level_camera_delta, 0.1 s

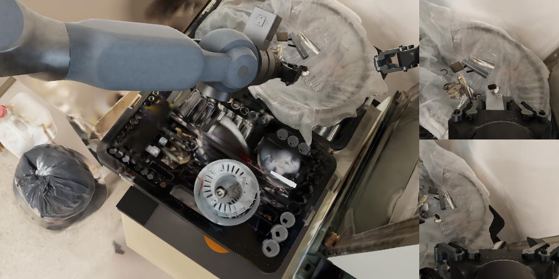R 456 639 417, 24 84 49, 92 -36 17, 103. L 296 789 451, 62 69 37, 73 -34 -59, 29. Camera 870, 14 93 34, 99 -15 0

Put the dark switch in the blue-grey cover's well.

R500500500500500500500 L504501505499499499499
